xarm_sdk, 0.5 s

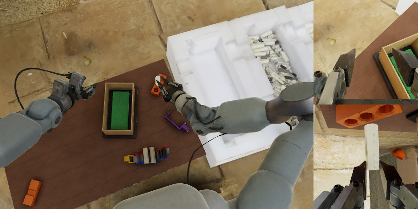R 555 -156 271, 84 31 -44, -34 94 0, 19. L 596 114 352, 54 -46 -71, -65 -76 1, 52. Camera 98 -5 1447, 29 -9 -95, -29 -96 0
right.set_servo_cartesian([555.0, -155.7, 271.0, 179.6, 63.9, -160.3])
right.set_gripper_position(156)
left.set_servo_cartesian([596.0, 113.7, 352.2, 179.6, -45.1, -39.9])
left.set_gripper_position(435)

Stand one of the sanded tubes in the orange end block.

right.set_servo_cartesian([557.6, -160.6, 265.8, 180.3, 65.1, -160.0])
right.set_gripper_position(0)
left.set_servo_cartesian([596.2, 113.9, 352.2, 179.6, -45.1, -39.9])
left.set_gripper_position(433)
